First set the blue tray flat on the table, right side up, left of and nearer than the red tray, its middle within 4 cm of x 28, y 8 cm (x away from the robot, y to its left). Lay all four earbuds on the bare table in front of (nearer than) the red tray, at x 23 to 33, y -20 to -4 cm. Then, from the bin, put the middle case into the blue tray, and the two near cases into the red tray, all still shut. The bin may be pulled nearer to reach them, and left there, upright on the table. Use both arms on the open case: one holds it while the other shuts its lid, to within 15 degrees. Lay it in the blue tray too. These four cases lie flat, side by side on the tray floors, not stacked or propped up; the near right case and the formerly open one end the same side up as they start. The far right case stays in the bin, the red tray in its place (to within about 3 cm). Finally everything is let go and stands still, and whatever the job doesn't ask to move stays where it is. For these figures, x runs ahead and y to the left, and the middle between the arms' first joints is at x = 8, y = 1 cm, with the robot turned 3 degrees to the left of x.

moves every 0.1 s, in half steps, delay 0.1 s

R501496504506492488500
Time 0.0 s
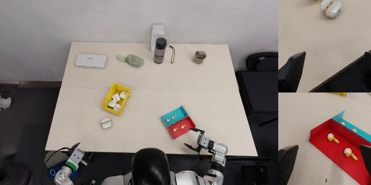C564 R567732297415532543539482590082e584708239 L433730281535553577582523447082e447701210

R502492509509486476500
R502488519519466448500
R500484527526452428500e536446545
R502486533528440417500e536434561
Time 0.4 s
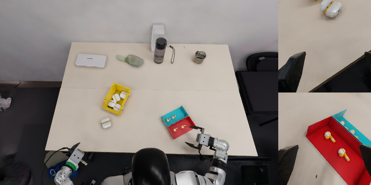C564 R568730300421551533516465592082e587704244 L433730281535553577582523447082e447701210

R501494532525438416500
R502502536520436423500
R509508536514436422500
R513512538510436427500e484460585
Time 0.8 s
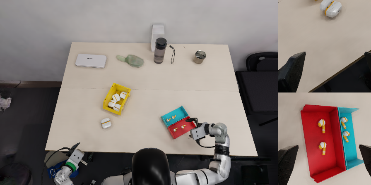C564 R568728308444581516459456580082e589695257 L433730281535553577582523447082e447701210

R518516534507438430500e476456581
R520518533505436436500
R517520532504436445500
R518518534504436452500
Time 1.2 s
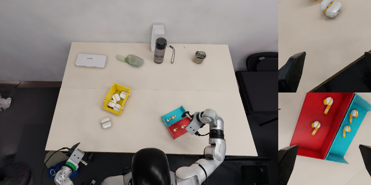C564 R569728317473596507418474551082e583688273 L433730281535553577582523447082e447701210

R520516530506438455500
R522512516500458473500
R524508519500458477500e450414540
R521504532502448479500e431422544
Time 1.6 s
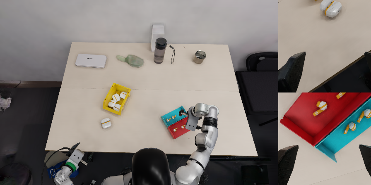C564 R569729323486599508404485523082e574681283 L433730281535553577582523447082e447701210

R536510538507436472500e433450538
R546500548514426472500e448468527
R548492547519426476494
R537496532516438481494
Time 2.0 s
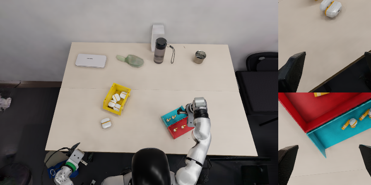C564 R571731330491599511401493486080e568674287 L433730281535553577582523447082e447701210

R519500526516460491479
R509502526515468494482
R508502524516472495474
R505504524518472497482
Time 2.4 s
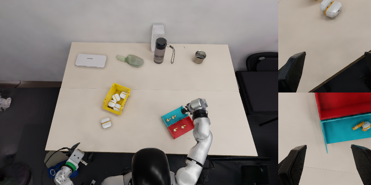C564 R573733333490598516406496465051e569674286 L433730281535553577582523447082e447701210

R506502521516476498479
R501502522516478498486
R505496516512486496493
R505494514508492497500e494488502
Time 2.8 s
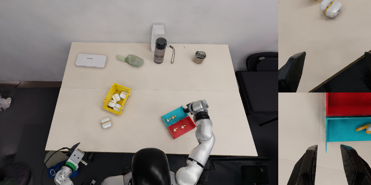C564 R573735334487597521411497455031e571675285 L433730281535553577582523447082e447701210

R504490512505498496500e491486504
R504488512
R504488509
R504486512506500498500
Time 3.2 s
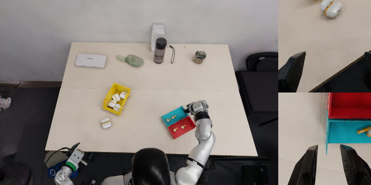C564 R573735334487597521412498453030e571674285 L433730281535553577582523447082e447701210

R503488510
R502494506
R502496503
hold
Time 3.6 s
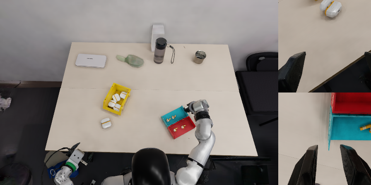C564 R574734336488597523412500453030e571673285 L433730281535553577582523447082e447701210

hold
hold
hold
R497512500500502500500
R498524497500504500500
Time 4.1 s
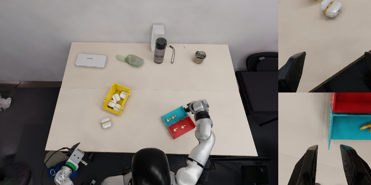C564 R574734336488596524412500453030e571674285 L433730281535553577582523447082e447701210

R496546495
R496560495
R497552500
R502536503
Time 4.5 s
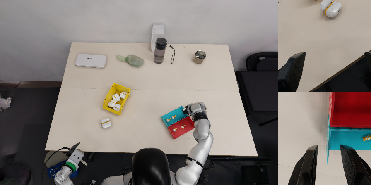C564 R573743335488597523411500454030e570678286 L433730281535553577582523447082e447701210

R504518502
R504510499
R503504498
R502504496
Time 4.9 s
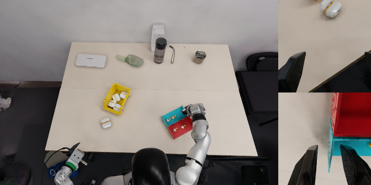C564 R573745336488596524411501454030e569680286 L433730281535553577582523447082e447701210

R502504496
R501506494
R502506496497500500470
R500506497497500500470
R504502499499502498485
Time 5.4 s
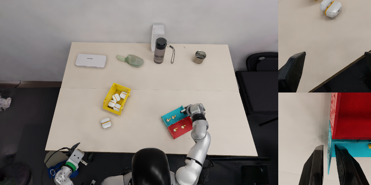C564 R573745335488596524411500454003e569681286 L433730281535553577582523447082e447701210

R504502499
hold
hold
hold
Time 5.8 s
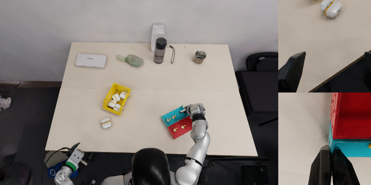C564 R573745336488596524411500455003e569681286 L433730281535553577582523447082e447701210

hold
R500494500
R498486501
R496462505
R494440509
R477438490503502500498
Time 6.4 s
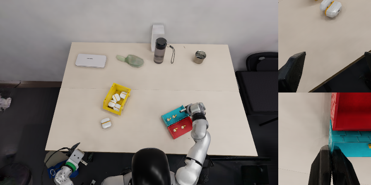C564 R573742336489597523410501456003e570678286 L433730281535553577582523447082e447701210

R460448467500508500498
R428470444498512504498e544444465
R402488436498510507498e533466468
R402498426498514507498
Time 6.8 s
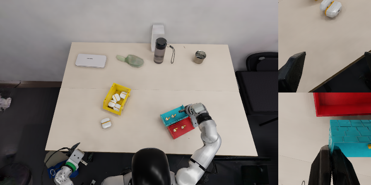C564 R569734331494596526407504462003e576669282 L433730281535553577582523447082e447701210

R401498425498516507498
R397494430500516507498
R400492430502518509498
R404492429502518509498
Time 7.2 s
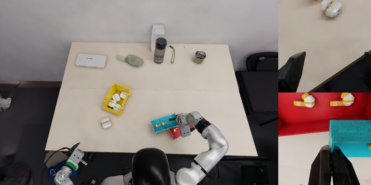C564 R554734316497597526403504474003e580668277 L433730281535553577582523447082e447701210

R407492430500520507498
R409492429500520507498
R410492427500520507498
R415490426499520506498
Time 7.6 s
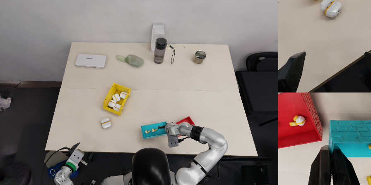C564 R539735304499596526401503486003e578670280 L433730281535553577582523447082e447701210

R418490427501522504498
R422492429501522504498e438548547
R423492430502524506498e418552547
R431504442502522506498
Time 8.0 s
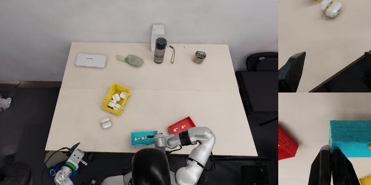C564 R525735291503597525400504496003e568677286 L433730281535553577582523447082e447701210

R441520452504522505498
R470542470502516503498
R487550492504510505498e465522504
R499540506502504503498e484502502
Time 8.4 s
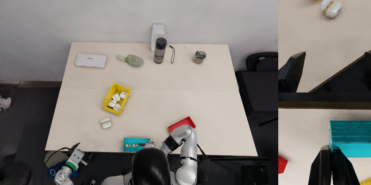C564 R519741284505596526400504506003e555685290 L433730281535553577582523447082e447701210

R497530500
R498514494
R495504494
R498500491
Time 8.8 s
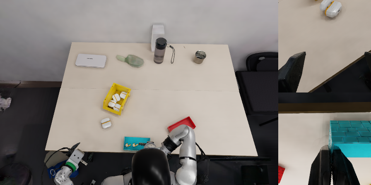C564 R518745285503596528400502506003e554686290 L433730281535553577582523447082e447701210

R498500491
R498498491498500501525
R498498491498500501525
R494496495498498504517
